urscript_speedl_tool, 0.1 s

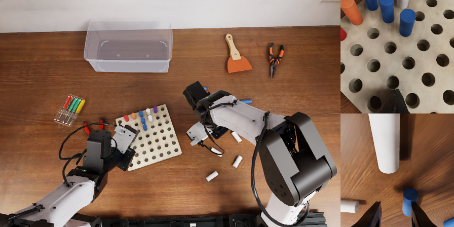R 169 765 260, 34 93 17, -58 6 81, 29. L -131 765 189, 34 76 55, 86 -1 -52, 0. Camera 794, 1 93 37, 100 -1 0

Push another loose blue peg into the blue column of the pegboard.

speedl(in_tool([0.004, -0.006, 0.005, 0.03, 0.01, 0.00]), a=5) # right
rq_move(175) # right
speedl(in_tool([0.000, 0.000, 0.000, 0.00, 0.00, 0.00]), a=5) # left
rq_move(255) # left
